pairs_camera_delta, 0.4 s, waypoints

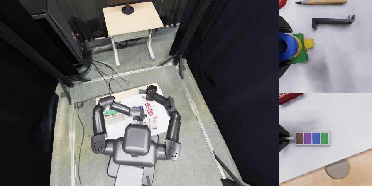R 115 55 1340, -1 38 92, 10 -92 38, 4. L 11 268 1207, -1 39 92, -100 0 -1, 52. Camera 1294, 2 -38 -92

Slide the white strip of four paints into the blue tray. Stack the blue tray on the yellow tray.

R: position x=+0 y=-1 z=-4 rotation rx=-0.4 ry=-0.1 rz=-0.5 grip=-4 | L: position x=-1 y=+2 z=+2 rotation rx=-0.1 ry=+0.0 rz=-0.1 grip=+12
